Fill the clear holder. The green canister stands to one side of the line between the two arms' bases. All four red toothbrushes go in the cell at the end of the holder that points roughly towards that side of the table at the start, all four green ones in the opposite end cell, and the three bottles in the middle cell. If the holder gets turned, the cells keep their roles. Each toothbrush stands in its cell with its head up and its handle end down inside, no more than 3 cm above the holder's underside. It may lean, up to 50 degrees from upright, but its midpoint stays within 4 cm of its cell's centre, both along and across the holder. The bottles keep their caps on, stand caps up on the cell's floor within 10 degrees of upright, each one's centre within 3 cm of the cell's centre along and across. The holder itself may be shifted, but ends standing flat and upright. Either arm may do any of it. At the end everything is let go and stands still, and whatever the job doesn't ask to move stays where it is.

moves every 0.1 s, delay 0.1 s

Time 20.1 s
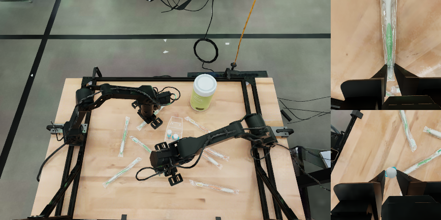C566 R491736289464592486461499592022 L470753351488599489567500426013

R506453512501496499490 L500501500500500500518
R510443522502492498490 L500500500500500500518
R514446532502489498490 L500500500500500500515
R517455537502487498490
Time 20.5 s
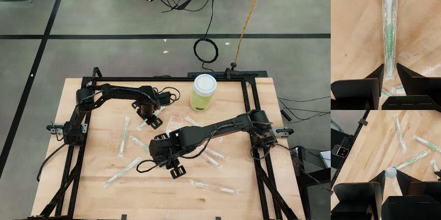C566 R493718295467593485455498589022 L470753351488599489567500426028

R521473548501484498490 L501487501
R524485556500482499490 L502473502499500500500
R525500560499483500490 L512466511495500496506
R525508559498485501490 L520468520491500492506
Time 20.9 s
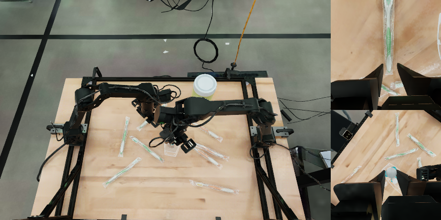C566 R501708315473594478437500577022 L471747352489599488568498426030

R520510546498489502490 L524471524491501490500
R514508532498492503490 L524474523492502491500
R507504514499496501490 L514486513495501495500
R502501504 L504496504
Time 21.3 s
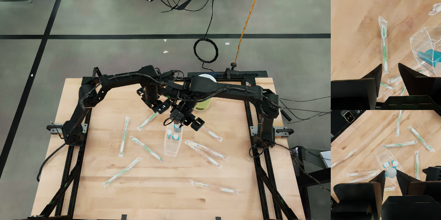C566 R509711331474592471426500568022 L480736361500597476566482427035

hold
hold
hold
hold
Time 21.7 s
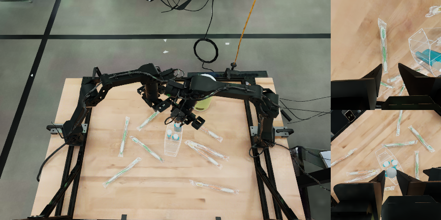C566 R509711332474592471426500567022 L481736361500597475565481427035

hold
L503509502
L507519506
L507528506
L507531506
L505530504
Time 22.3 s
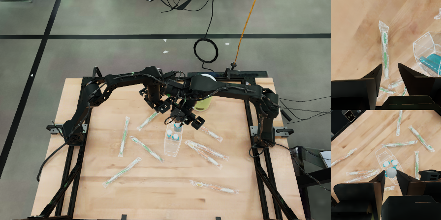C566 R509711332475592471426500567022 L483744363500597475566481427035

L503526502501500499500
L501516501500500499486
L501510501500500500486
L501504501500500500479
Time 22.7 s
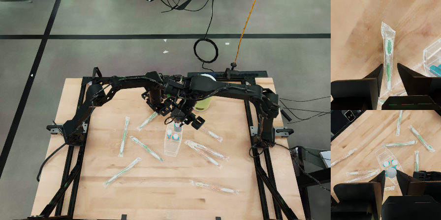C566 R509711332475592471426501567022 L484753364501597476566481427027

L500503500500500500487
L500501500500500500483
L500501500500500500489
L500501500500500499492
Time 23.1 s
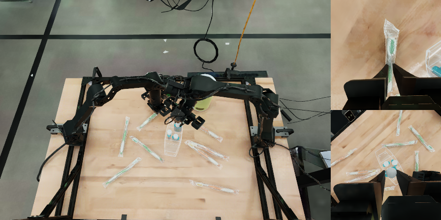C566 R509711332475592471426501567022 L484754364501597475566481427008

L501500500500500499492
L499488499501500500492
L498476498501501499492
R499509502500496501490 L493467490505505493492
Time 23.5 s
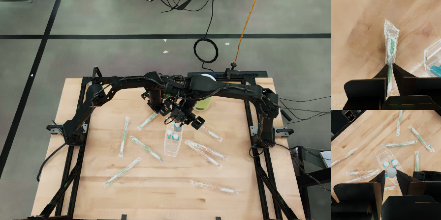C566 R509711332475592471426501567022 L484752364501597476566481427008

R498519502499493501490 L488466482509509488492
R498532501499495501490 L481466469513514481492
R499540500 L476465462516517476492
R499541500 L473465458518519474493
